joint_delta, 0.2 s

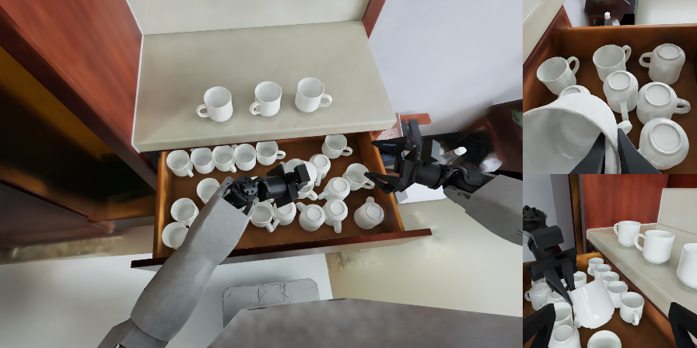R joints 13 -68 25 103 -54 28 39, 430 -255 328, 42 91 -3, 91 -42 2, 88. L joints -1 20 -35 -103 -13 18 45, 424 -94 218, 23 -82 -52, -97 -18 -15, 10. Torso joints -44. Base. Head -6 66. Camera 166 53 897, 40 -4 -91, -10 -99 0

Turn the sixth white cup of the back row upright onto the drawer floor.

R516498495505490509484501 L541501432497376587471490
